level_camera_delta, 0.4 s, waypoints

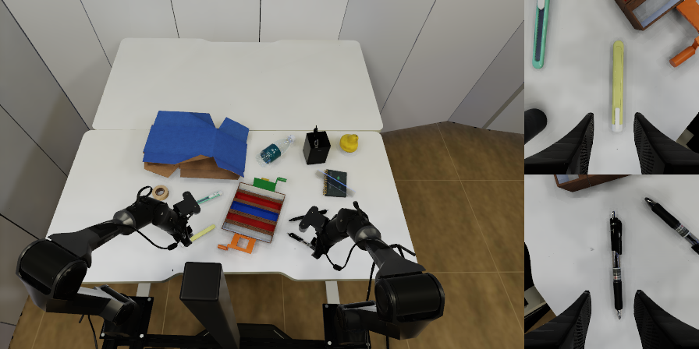R 192 919 355, -22 97 13, 55 1 84, 37. L -207 918 385, 20 97 17, 60 2 -80, 35. Camera 997, 2 84 54, 100 -3 0

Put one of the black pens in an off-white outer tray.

R496512506498495500498 L510511503498503500500
